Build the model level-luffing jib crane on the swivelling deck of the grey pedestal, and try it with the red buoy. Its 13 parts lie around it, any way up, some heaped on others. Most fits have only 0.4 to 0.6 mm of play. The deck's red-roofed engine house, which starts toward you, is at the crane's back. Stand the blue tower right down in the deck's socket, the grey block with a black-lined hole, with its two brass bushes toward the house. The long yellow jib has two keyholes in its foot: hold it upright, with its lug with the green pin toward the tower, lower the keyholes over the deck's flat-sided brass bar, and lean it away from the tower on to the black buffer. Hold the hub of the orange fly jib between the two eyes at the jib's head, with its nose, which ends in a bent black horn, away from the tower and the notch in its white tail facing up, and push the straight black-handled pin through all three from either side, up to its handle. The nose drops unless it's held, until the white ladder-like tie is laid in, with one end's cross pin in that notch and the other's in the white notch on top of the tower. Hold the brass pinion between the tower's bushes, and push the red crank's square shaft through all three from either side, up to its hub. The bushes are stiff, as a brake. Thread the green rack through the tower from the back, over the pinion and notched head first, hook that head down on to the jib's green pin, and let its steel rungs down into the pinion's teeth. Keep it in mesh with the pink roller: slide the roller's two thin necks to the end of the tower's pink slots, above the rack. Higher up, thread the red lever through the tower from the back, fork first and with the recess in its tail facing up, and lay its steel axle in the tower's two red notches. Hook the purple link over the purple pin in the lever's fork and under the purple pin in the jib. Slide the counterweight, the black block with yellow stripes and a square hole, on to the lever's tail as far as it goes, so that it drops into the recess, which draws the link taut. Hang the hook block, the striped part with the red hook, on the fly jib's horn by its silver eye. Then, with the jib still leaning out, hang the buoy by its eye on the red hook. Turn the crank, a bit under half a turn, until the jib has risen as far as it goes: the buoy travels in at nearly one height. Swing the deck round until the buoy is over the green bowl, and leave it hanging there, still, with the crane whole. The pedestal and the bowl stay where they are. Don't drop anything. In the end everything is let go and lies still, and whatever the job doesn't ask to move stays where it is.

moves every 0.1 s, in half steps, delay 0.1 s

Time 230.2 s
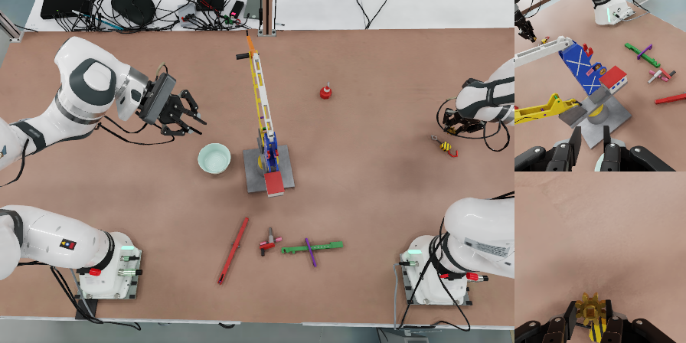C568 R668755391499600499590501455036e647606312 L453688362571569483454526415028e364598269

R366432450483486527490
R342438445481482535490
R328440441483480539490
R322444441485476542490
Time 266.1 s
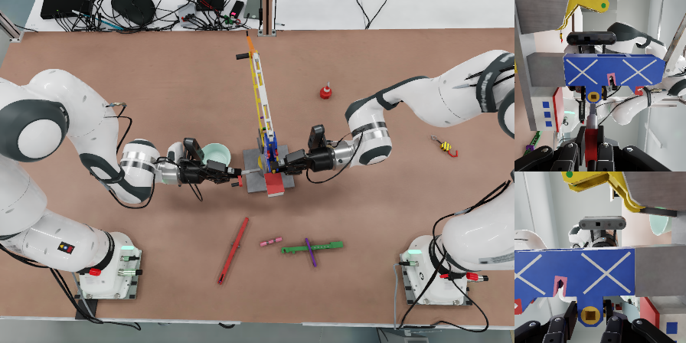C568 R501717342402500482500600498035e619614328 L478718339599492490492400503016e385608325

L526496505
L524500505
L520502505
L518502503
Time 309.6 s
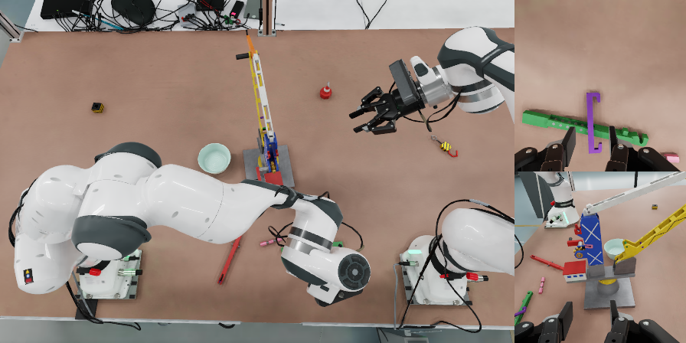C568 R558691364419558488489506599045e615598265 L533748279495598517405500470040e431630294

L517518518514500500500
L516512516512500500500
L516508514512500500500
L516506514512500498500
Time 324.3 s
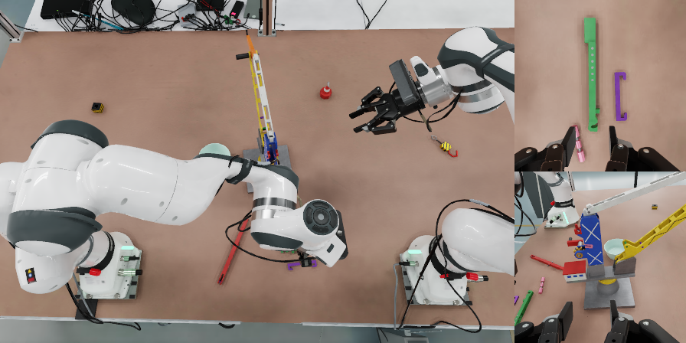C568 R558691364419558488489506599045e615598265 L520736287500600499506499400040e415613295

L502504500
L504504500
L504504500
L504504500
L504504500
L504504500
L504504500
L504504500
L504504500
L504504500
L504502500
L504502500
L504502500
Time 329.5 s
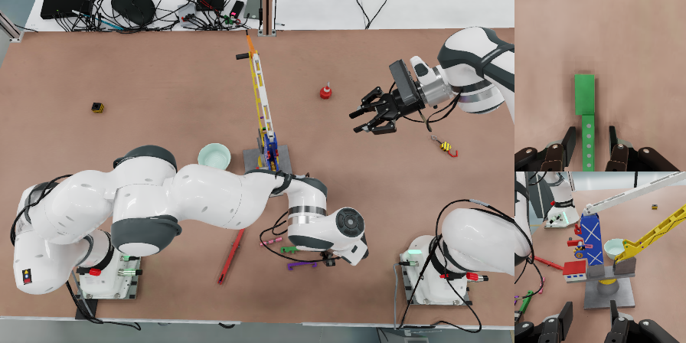C568 R558691364419558488489506599045e615598265 L542765289500600498506498400040e438641297

L500498504504502500460
L498498502502500500462
L498500500500498500480
L498500502500498500487
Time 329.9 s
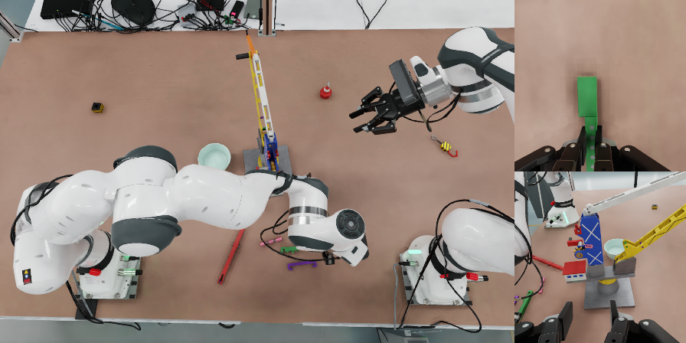C568 R558691364419558488489506599045e615598265 L543765290500600500505500400012e438641297

L498500502500498500487
L498500500500498500487
L498500500
hold
hold
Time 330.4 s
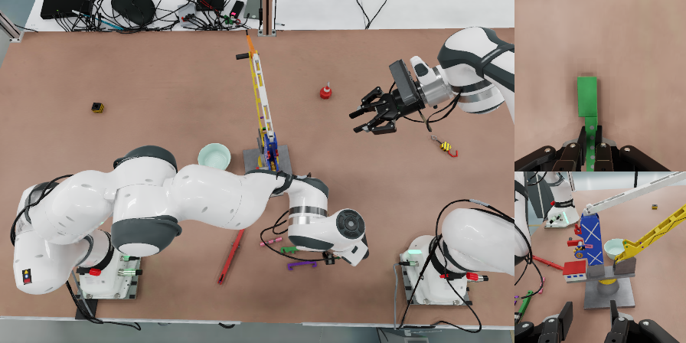C568 R558691364419558488489506599045e615598265 L543765290500600500505500400012e438641297

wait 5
L498498500
L498496500
L498482500
L498468500
L498436504
L496406506
R500500498 L493374518502504498490
R498498498500498498500 L491354528502504494490
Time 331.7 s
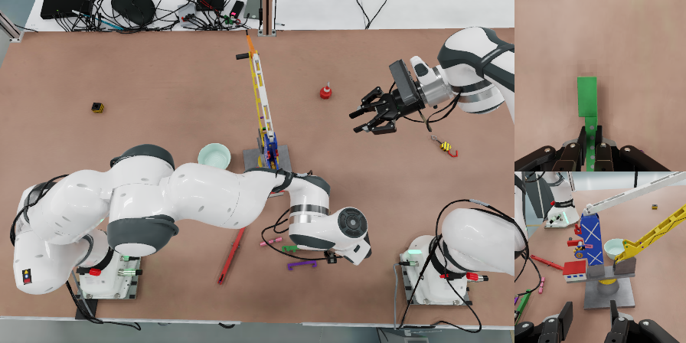C568 R558691364419558488489506599045e615598265 L544759291501600501506501400013e436638297

R488490490500494486500 L481336547502508490490
R478480485497490476500 L468328561502512488490
R463458479501486458500 L448320574502514486490
R451436479502484444500 L436316576502516484490
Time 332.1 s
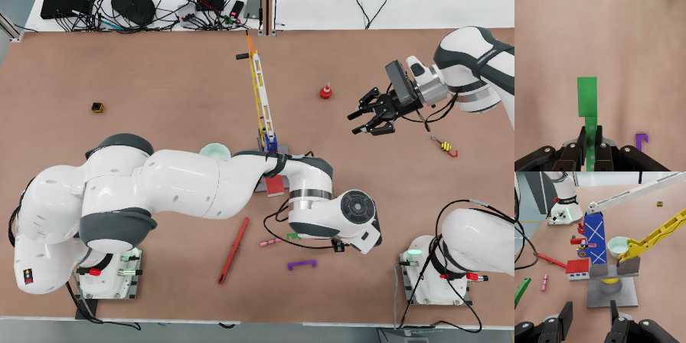C568 R556691362422561485486507599045e615599264 L546736298508600504504504400013e429627297

R444406486514490438500 L422316574501516482490
R440388490522494437500 L414318571503516482490
R438368496532504445500 L406326571505516478490
R440360500539510451500 L404332571507516474490
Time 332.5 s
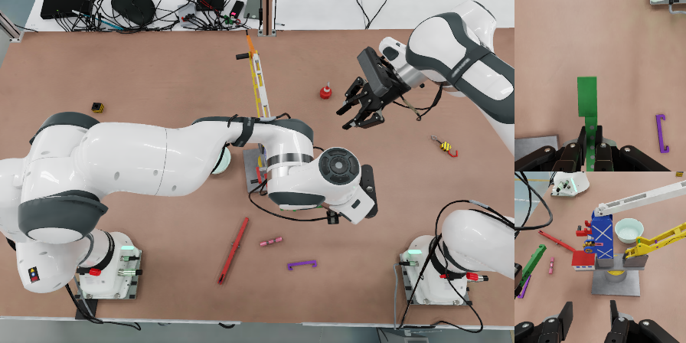C568 R546679360443581485481505598045e611602256 L540709313518598508499508400013e413612298

R440348502545516465500 L400342577509516470490
R440342502549520475500e478544419 L394350585511516468490
R438342496552522488500e485548414 L391362597517514465490
R434344490554524500500 L389370607521514463490
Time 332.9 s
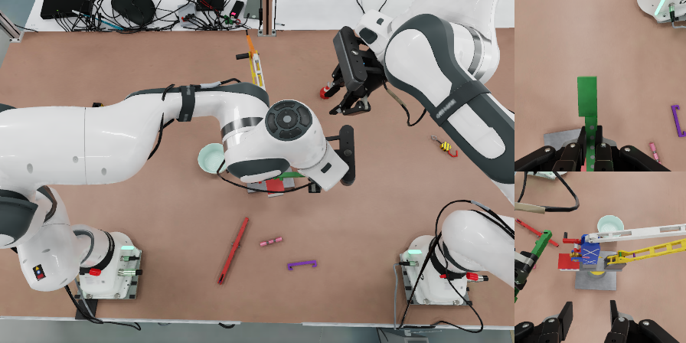C568 R534657359456590507485485598045e607608244 L529684327533594513494515401013e393601294

R435358476550520511500 L387380613527512461490
R439372468547518519500 L387390615529512459490
R447396464537514523500 L387402607531510461490
R451414463529510525500 L389412597533508465490
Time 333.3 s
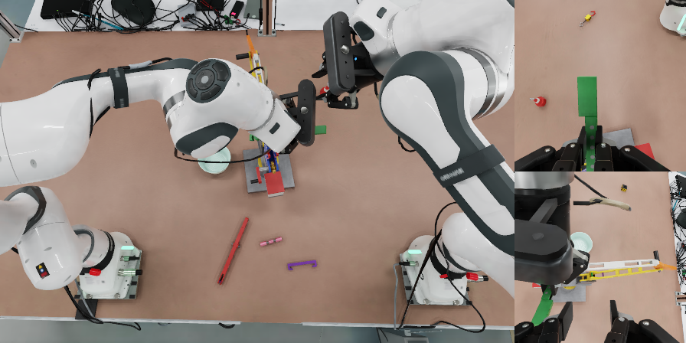C568 R523635354453583531492461592045e607615232 L516665347551583523494530405013e374597287

R461450479519508521500 L398428579531506469490
R466480495513506518500e505518478 L408436563527506473490
R468514515506506514500e498504496 L427454540521504481490
R467536529502506510500 L441464526516504486490e451506467
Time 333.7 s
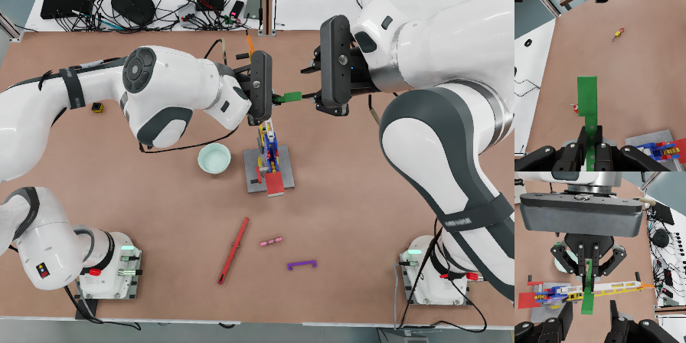C568 R515627349447574541497450587045e608619226 L503654362563570534498545411013e361596282

R469544533498506508500 L462476509510504490490
R469542533498504506500 L476482503508504494490
R477528531496504506500 L484488500506502496490
R483516529496502506500 L488490498504502496490
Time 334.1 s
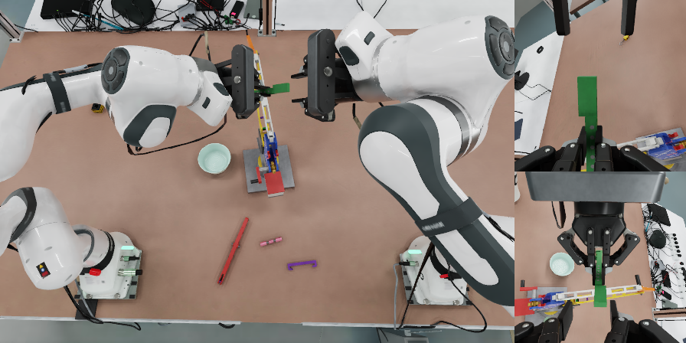C568 R511633351446573543499449586045e607620225 L498651364565566536499549413013e357597280

R489504524496502506500 L490492496
R491498520496502506500 L490492496
R491496518496500506500 L490492496
R491496518496500506500 L490492496
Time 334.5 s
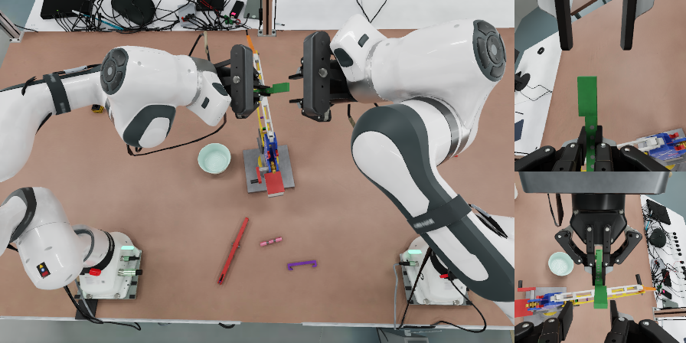C568 R511635352447573543499449586045e606620226 L498651364566566536499549413013e357597280

R490496516496500506500 L490494496
R492498516 L494496496
R492498510
R492496506
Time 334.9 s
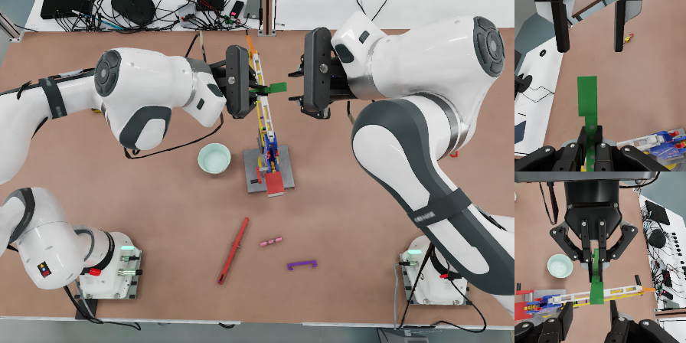C568 R510635354445572542501450587045e606619227 L496650364567565537499550413013e355597278

R494494500
R494494498 L504502502
R498496498 L504502502
L504502502
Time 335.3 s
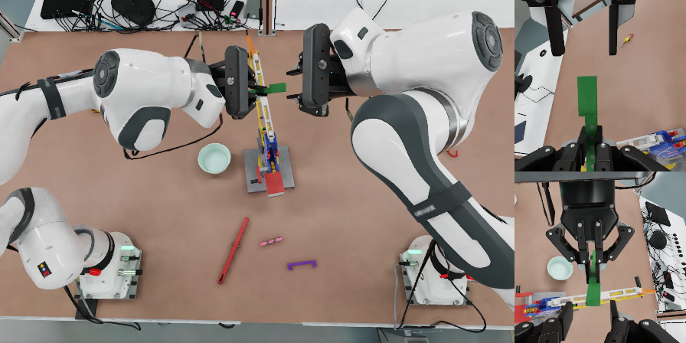C568 R509634355444572542501451587045e606618229 L496650364567565537499550414013e355597278

L504502502
L504502502
L504502502
L504502502
L504500502
L504500502
L504500502
L504500502
L504500502
L504500502
L504500502
